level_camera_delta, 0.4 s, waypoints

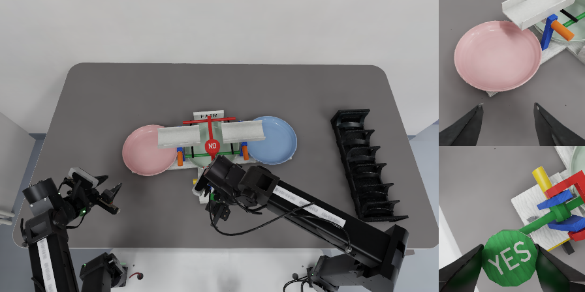R 7 721 181, -31 95 10, 41 4 91, 45. L -295 724 226, 37 65 67, 87 1 -49, 44. Camera 896, 1 90 43, 100 -1 0

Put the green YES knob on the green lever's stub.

R498502502501501501455 L500501500500500500501
